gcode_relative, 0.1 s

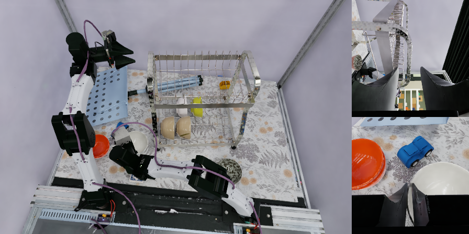R 236 260 90, 77 52 -37, 55 -84 -3, 10. L 463 213 411, 28 -96 2, 4 4 100, 37. Camera -123 6 954, 52 2 -85, 8 -100 2

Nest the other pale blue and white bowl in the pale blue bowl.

T1 G91 G1 X0.2 Y0.0 Z0.4 A0.0 B-0.2 C0.2 S0.0
T2 G91 G1 X0.0 Y0.0 Z0.0 A-0.1 B0.2 C0.0 S37.7
